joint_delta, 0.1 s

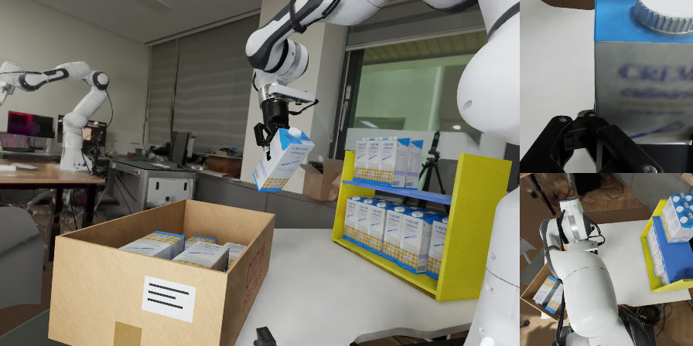R joints -5 24 21 -91 -7 89 4, 543 109 350, -40 -11 -91, -21 98 -3, 67. Camera -176 382 359, 96 -29 -7, -28 -95 12

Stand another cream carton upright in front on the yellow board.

R493533498563465414401462
